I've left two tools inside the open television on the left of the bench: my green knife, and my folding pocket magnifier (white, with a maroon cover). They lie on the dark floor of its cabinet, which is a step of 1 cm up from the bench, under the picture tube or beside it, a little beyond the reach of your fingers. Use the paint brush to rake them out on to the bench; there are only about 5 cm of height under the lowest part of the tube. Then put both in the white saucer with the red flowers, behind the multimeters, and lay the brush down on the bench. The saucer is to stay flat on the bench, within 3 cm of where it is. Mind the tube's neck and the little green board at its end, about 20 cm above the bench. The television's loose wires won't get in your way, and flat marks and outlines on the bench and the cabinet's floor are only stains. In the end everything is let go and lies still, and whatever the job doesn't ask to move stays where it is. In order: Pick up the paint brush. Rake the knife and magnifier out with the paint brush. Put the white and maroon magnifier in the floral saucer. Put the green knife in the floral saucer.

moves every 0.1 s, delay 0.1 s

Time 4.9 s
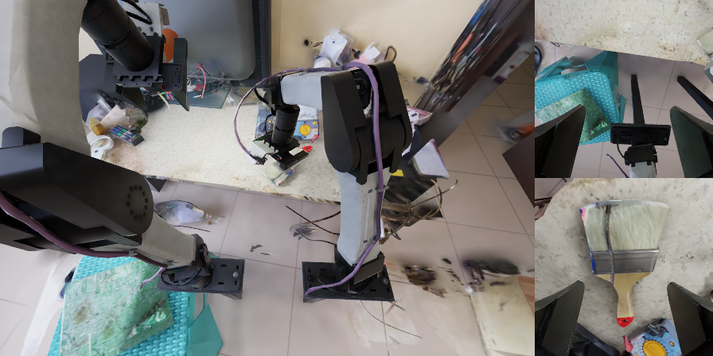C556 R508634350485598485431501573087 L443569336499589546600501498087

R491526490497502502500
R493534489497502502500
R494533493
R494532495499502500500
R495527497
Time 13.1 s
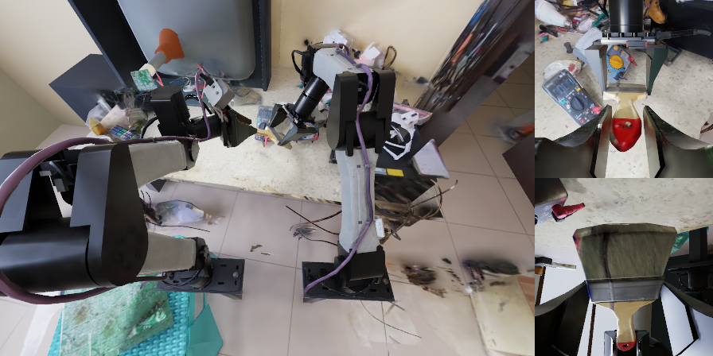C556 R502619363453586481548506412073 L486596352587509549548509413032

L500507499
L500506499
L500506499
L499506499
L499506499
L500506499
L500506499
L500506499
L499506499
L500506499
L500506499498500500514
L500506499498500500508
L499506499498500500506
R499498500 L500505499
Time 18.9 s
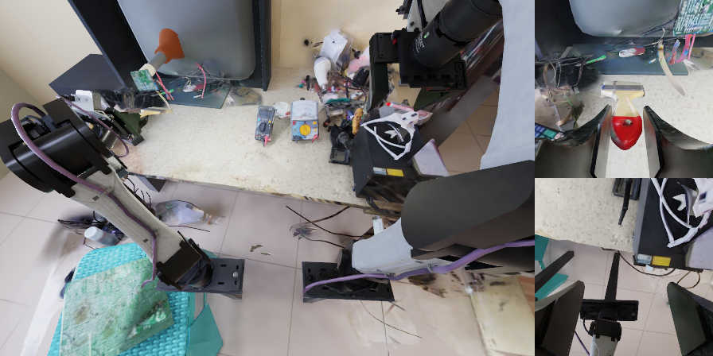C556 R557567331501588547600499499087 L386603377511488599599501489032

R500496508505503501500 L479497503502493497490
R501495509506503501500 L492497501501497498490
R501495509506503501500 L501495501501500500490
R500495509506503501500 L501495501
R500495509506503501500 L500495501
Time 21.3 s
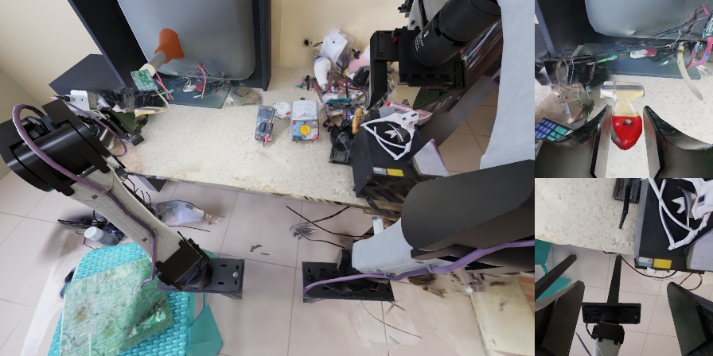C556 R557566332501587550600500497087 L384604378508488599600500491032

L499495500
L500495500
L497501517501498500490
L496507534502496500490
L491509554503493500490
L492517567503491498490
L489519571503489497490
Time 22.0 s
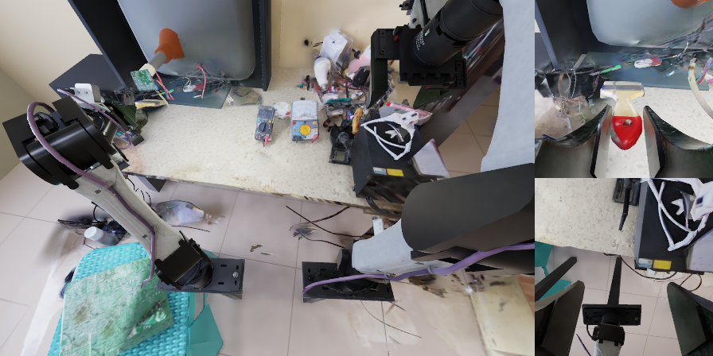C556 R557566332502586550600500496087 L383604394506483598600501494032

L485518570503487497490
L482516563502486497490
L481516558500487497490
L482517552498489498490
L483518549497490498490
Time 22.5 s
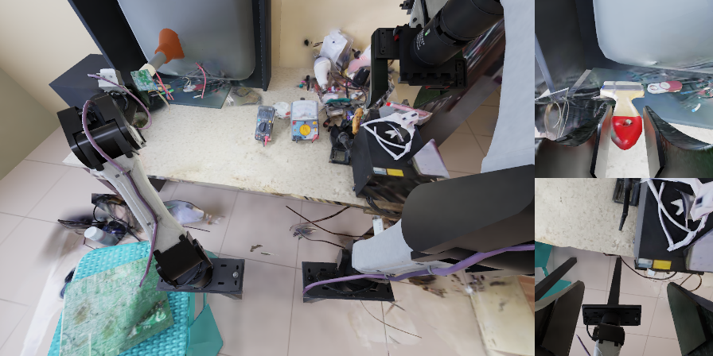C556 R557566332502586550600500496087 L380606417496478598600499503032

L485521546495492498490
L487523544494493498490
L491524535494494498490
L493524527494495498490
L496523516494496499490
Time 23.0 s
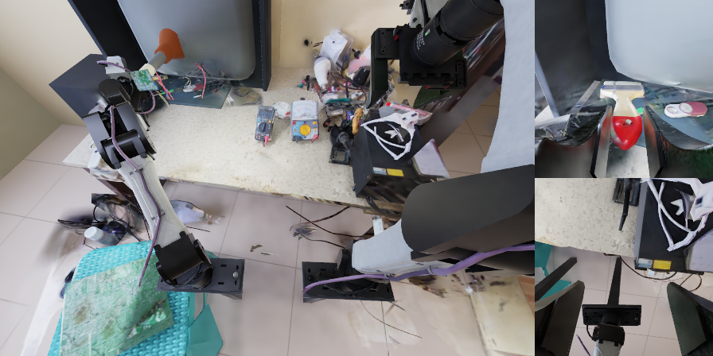C556 R557566332502586550600500496087 L375607433490480597599498510032

L497520510495497499490
L497513503496498499490
L497506499
L498503499
L498502499
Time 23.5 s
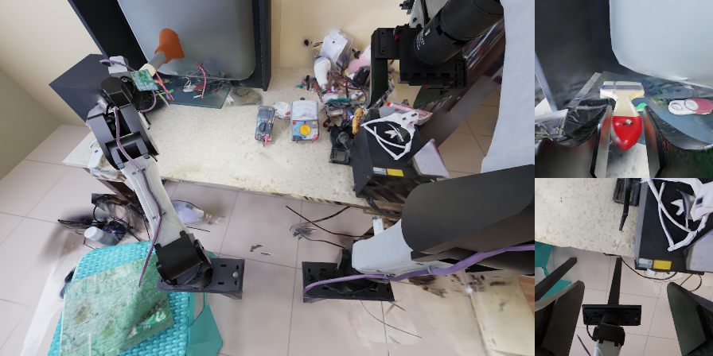C556 R557566332501586550600500497087 L374610434488484598599496511032

L499502500
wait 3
L498501500
hold
hold
L501515499499501501490
L503529498498503502490
L502536497497502502490
L502542497496502501490
L502543497496502501490
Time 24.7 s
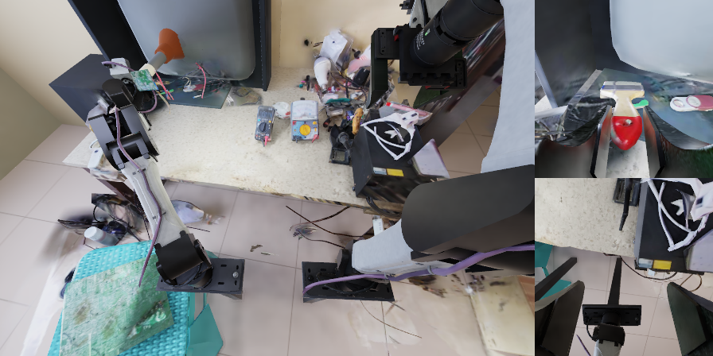C556 R557566332501586550600500497087 L374615434488486598599498512032

L502540497496502501490
L502507492500502503490
L502480486502503504490
L504481477501504503490
L504480471499504503490
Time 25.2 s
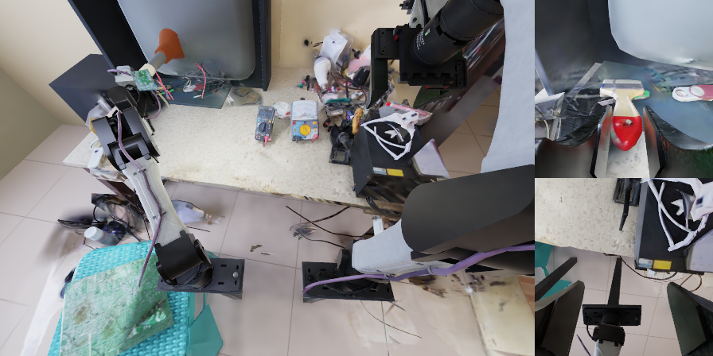C556 R557566332501586550600500497087 L375617431489486598599499511032

L509481452498506503490
L515482436497507504490
L522484423498506503490
L525485419501505503490
L519479440506507503490
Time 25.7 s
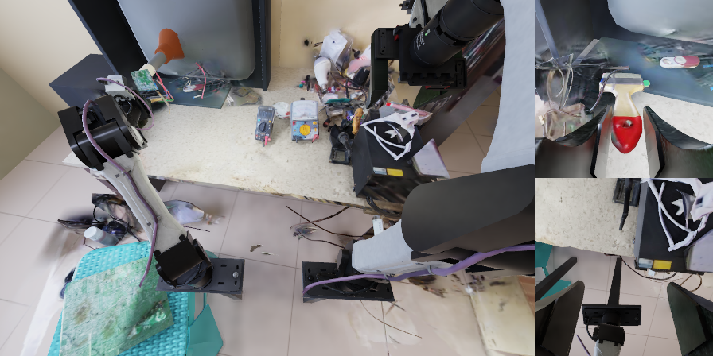C556 R557566332501586550600500497087 L380617405491496599600497509032

L511470463511509504490
L494477493513512503490
L485490508513513502490
L479503524507514500490
L479519531499514497490
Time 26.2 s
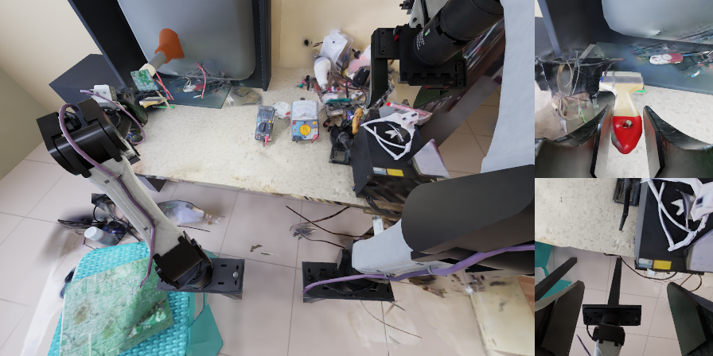C556 R557566332501586550600500497087 L375614402502484599600499498032

L489526524494513497490
L496528515492511499490
L500529504490508499490
L499529498490507499490
L501513495491504500490
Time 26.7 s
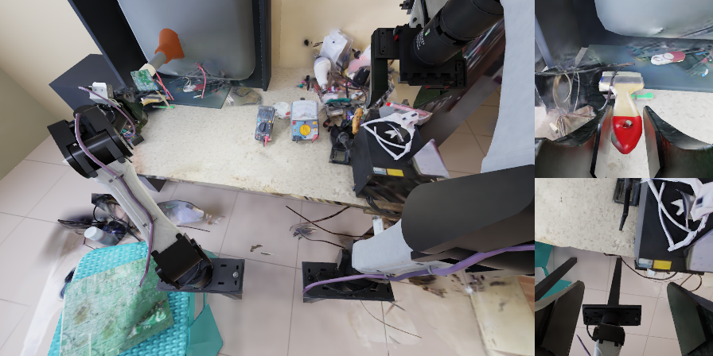C556 R557566332501586550600500497087 L373618408511490599599499489032

L502497495493502502490
L508493494495499502490
L513490494496496502490
L519491490497493501490
L520487489499490502490
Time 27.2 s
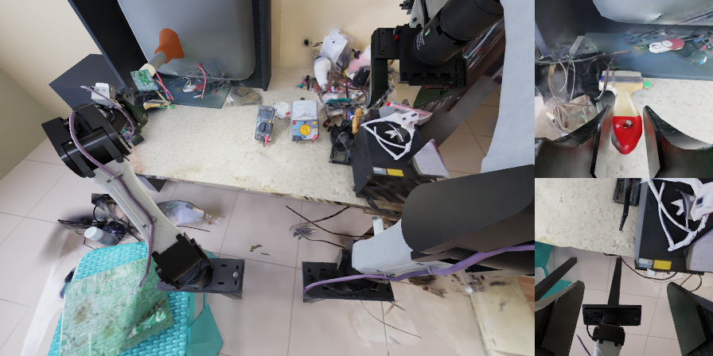C556 R557566332501586550600500497087 L375620405508496600600499492032

L528483487500487502490
L532482485500484502490
L531487479497486501490
L526491474494489500490
L515489465496491502490
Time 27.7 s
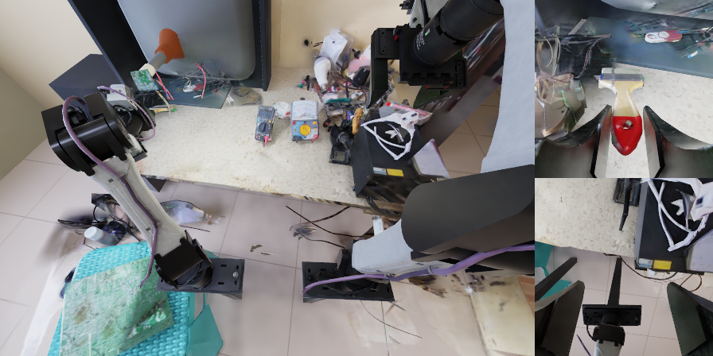C556 R557566332501586550600500497087 L388619397494503600600498506032

L508487457498491503490
L517490457499494503490
L528492460499497503490
L526497458497501501490
L522502454495504499490
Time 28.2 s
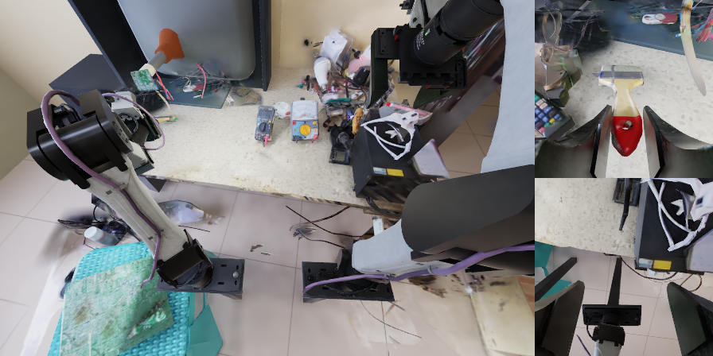C556 R557566332501586550600500497087 L396618381487509599599499513032

L518502453494508499490
L516503452494511499490
L517505454494513499490
L521507457494515499490
L520506472499513497490
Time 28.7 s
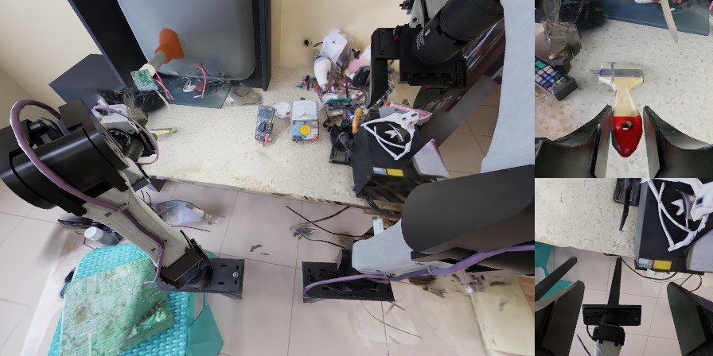C556 R557566332501586550600500497087 L399617364493514599600500507032

L518505485504510495490
L516499495510508496490
L512492498514506497490
L508488499513504498490
L505484499512503500490
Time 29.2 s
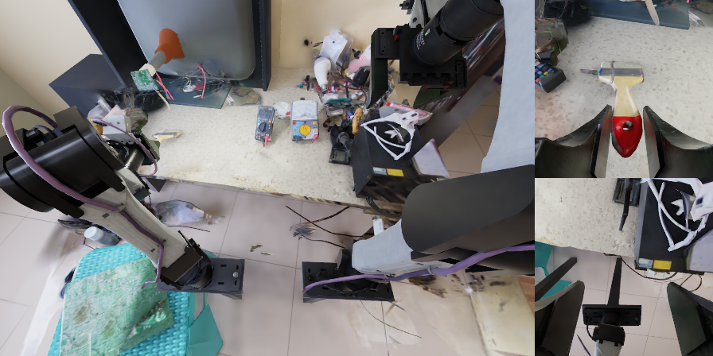C556 R557566332501586550600500497087 L402619361499507600600495502032

L505485499509502501490
L505492498506502500490
L504496498503501500490
L502498499
L503500499
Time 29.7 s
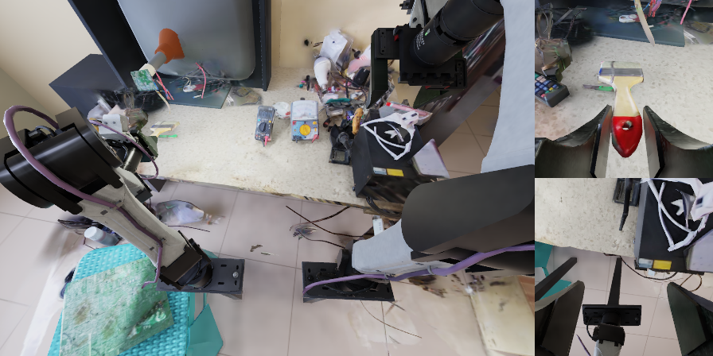C556 R557566332501586550600500497087 L402614361499500600600497501032

L503500499
L503500499
L503500499
L504500499
L503500499
L503500499
L503500499
L503500499
L503500499
L503501499
L502501499
L502502498
L502503498
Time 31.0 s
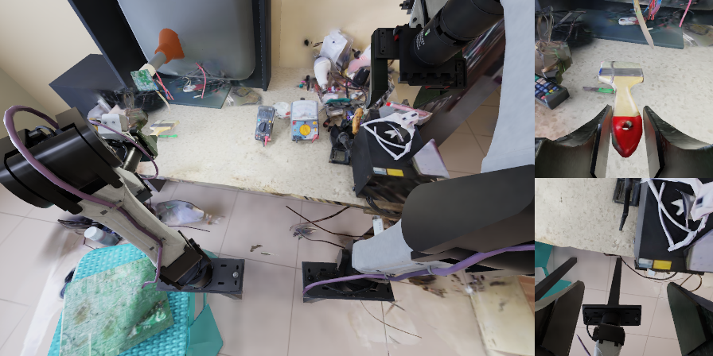C556 R557566332501586550600500496087 L402613361499499600600497501032

L502503498
L502504498
L508500515502497500490
L514497532505494501490
L524498549507489501490
L528495559508485501490
L522491562510479502490
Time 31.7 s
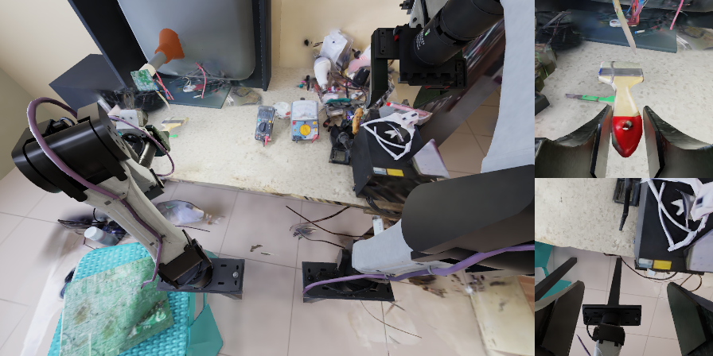C556 R557566332501586550600500497087 L413617373498498600600496502032

L516487562511475503490
L512490559511473502490
L511493555510472501490
L507499551507474501490
L504504547505476501490
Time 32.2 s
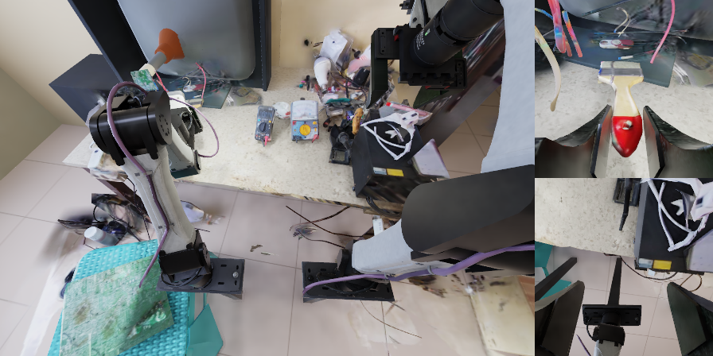C556 R557566332501586550600500497087 L427618399478489597598496521032

L497505544504479502490
L495508542502481502490
L493511540499485502490
L493513540498488502490
L494514538497491502490
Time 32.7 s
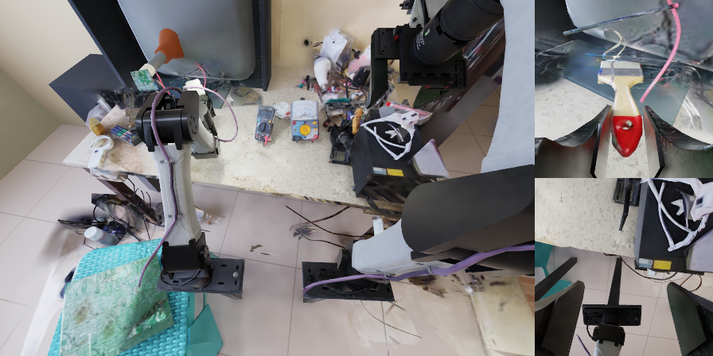C556 R557566332501586551600500496087 L428618417462480590592494538032

L495516538496492502490
L498517530494494501490
L500516524494495501490
L502514514494497501490
L503511508495498502490
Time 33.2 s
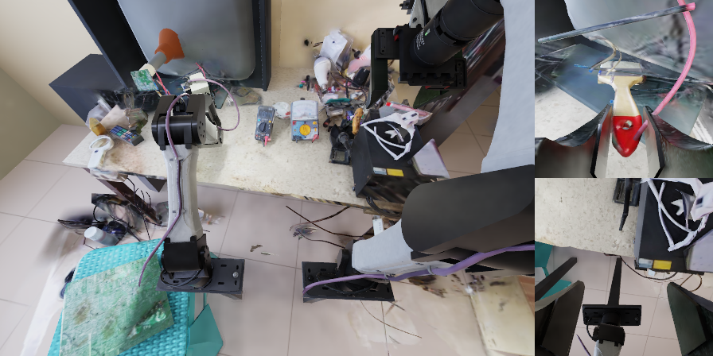C556 R557566332501586551600500496087 L425620428456480588590494543032

L501505503496498501490
L499498500498498500490
L499498500
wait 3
L500498501
L501496501
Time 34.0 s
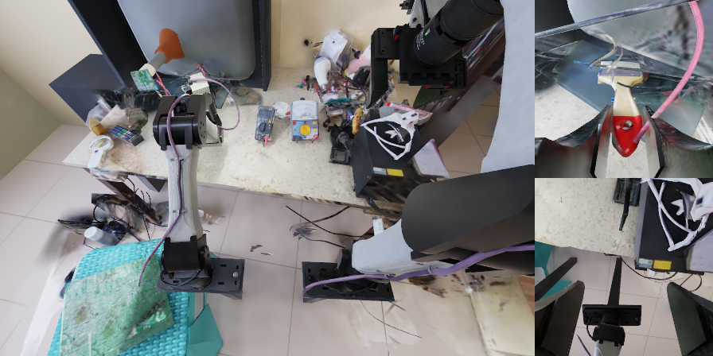C556 R557566332501586551600500496087 L424622428455482587589495545032

L501495501
L502493501
L502493501
L502492501
L502492501
L502493501
L502492501
L499497510501502500490
L496502520502503500490
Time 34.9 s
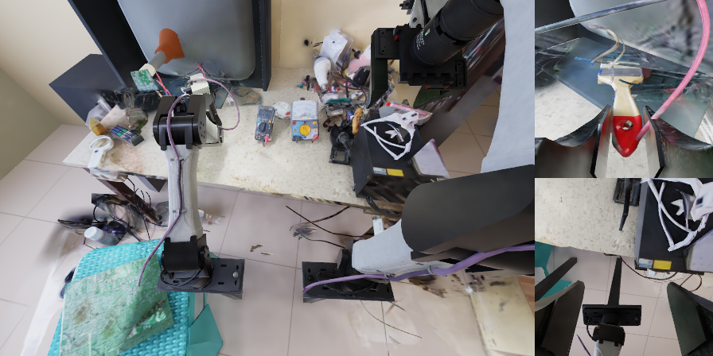C556 R557566332501586551600500496087 L424622429454483587589495545032

L492502527501500501490
L491509528499497501490
L490519524496496499490
L490520522495496497490
L496494520497497496490
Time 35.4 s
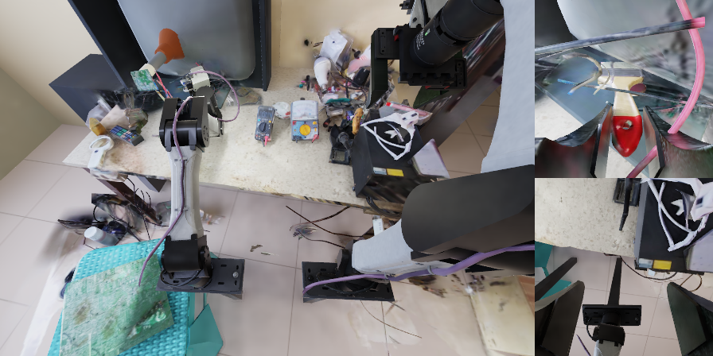C556 R557566332501586551600500496087 L423620438453480586588494547032

L502470518498498495490
L504472515494498492490
L502475512490498490490
L507480504489498491490
L511483498490497492490
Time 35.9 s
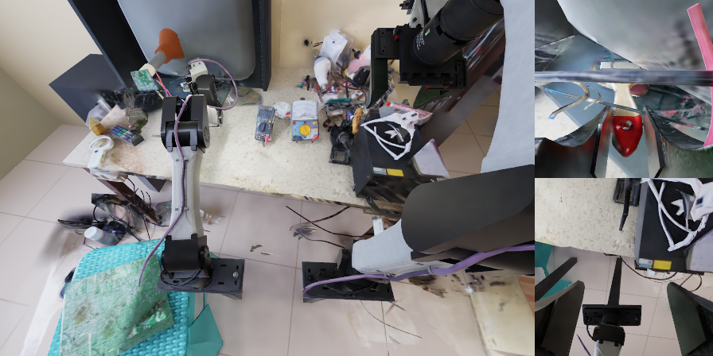C556 R557566332501586551600500496087 L421620443448495585586493551032

L514482491490498492490
L517482487490499492490
L523484478489504492490
L527487470489508492490
L523488454492513495490
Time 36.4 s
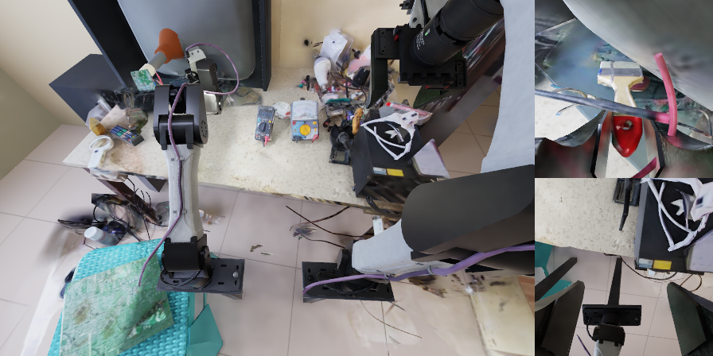C556 R557566332501586551600500496087 L427615434449511585585493552032

L518488443496517498490
L514492436498524500490
L512492438501530502490
L504492442503532503490
L500492444503532503490
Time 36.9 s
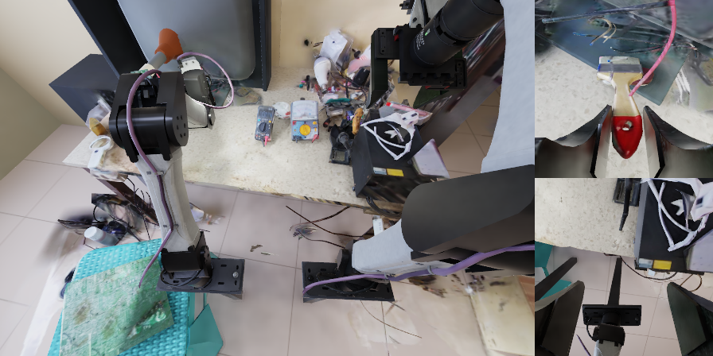C556 R557566332501586551600500496087 L430616409471519594595493531032

L506491449503528503490
L512490451504524503490
L517481464508518502490
L517472475512513501490
L511475497514508501490
